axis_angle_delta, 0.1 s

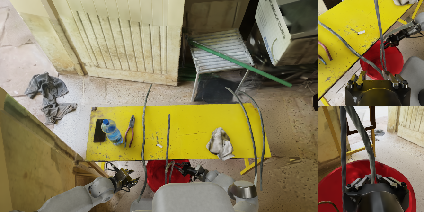R 411 -57 363, 42 76 -49, 86 -51 -7, 13. L 298 161 633, 36 -40 -84, -76 -65 -2, 44. Camera 40 20 1912, 47 0 -88, -3 -100 -2

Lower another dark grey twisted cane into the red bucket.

right position: -0.1 -0.1 -0.2; rotation: -0.59 0.80 -0.12 0.2; gripper: 0.0
left position: 0.0 0.0 0.0; rotation: 0.00 -0.99 0.10 0.1; gripper: 4.4
